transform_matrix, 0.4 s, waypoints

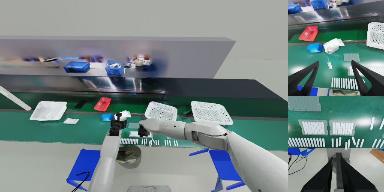R 512 57 140, 1 -1 -100, -2 -100 1, 20. L 604 280 249, 79 7 -61, -1 -99 -12, 90. Base. Camera 157 59 1011, 71 0 -70, 0 -100 0
right matrix: 1.000 -0.021 0.006 0.512 -0.021 -1.000 -0.014 0.057 0.006 0.014 -1.000 0.140; gripper: 0.020
left matrix: 0.611 -0.011 0.792 0.604 -0.104 -0.992 0.067 0.280 0.785 -0.123 -0.607 0.249; gripper: 0.090
base: 0.000 0.000 0.000

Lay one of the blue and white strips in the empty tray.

right matrix: 0.999 -0.036 -0.006 0.507 -0.036 -0.999 0.002 0.076 -0.006 -0.001 -1.000 0.084; gripper: 0.021
left matrix: 0.611 -0.011 0.792 0.604 -0.104 -0.992 0.067 0.280 0.785 -0.123 -0.607 0.250; gripper: 0.089
